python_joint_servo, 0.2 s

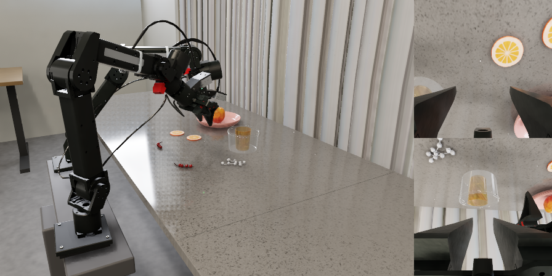R joints 32 86 69 -23 13 11, 389 -48 158, 74 20 -64, -26 97 1, 26. L joints -18 130 128 -78 0 -20, 458 116 77, 18 -3 -98, -6 100 -5, 75. Camera -31 -1004 457, 38 86 -34, 91 -41 0
right.servo_j([0.562, 1.495, 1.202, -0.403, 0.230, 0.200])
right.gripper.move(0.026)
left.servo_j([-0.315, 2.277, 2.236, -1.362, 0.000, -0.343])
left.gripper.move(0.075)

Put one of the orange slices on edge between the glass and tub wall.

right.servo_j([0.561, 1.497, 1.203, -0.402, 0.235, 0.203])
left.servo_j([-0.294, 2.282, 2.191, -1.402, 0.006, -0.390])
left.gripper.move(0.076)
